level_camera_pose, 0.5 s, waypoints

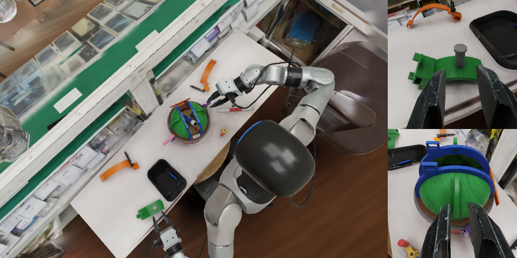R 56 760 278, -78 50 -37, -43 -1 90, 15. L -126 879 -102, -50 25 83, 87 19 46, 27. Camera 919, 0 97 24, 100 0 0
R514690319422550463457499590015 L468720224450525583587519546027

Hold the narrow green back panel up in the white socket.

L464722231451526583587519545027
